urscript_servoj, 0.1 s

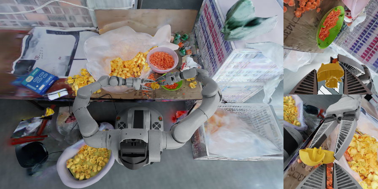R joints 22 -52 -148 -67 45 54 38, 554 -151 158, 12 77 -63, 80 30 52, 14. L joints 10 36 110 -65 163 54 10, 523 -122 165, 4 -97 -25, 60 -18 78, 60. Camera -143 -42 1268, 46 1 -89, 2 -100 0
servoj([0.3815, -0.9023, -2.5754, -1.1668, 0.7838, 0.9490, 0.6621]) # right
rq_move(225) # right
servoj([0.1738, 0.6259, 1.9215, -1.1281, 2.8370, 0.9382, 0.1779]) # left
rq_move(127) # left

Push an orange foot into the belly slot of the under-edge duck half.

servoj([0.3608, -0.8920, -2.5636, -1.1424, 0.8001, 0.9725, 0.6720]) # right
rq_move(234) # right
servoj([0.1711, 0.6302, 1.9236, -1.1351, 2.8360, 0.9259, 0.1783]) # left
rq_move(157) # left
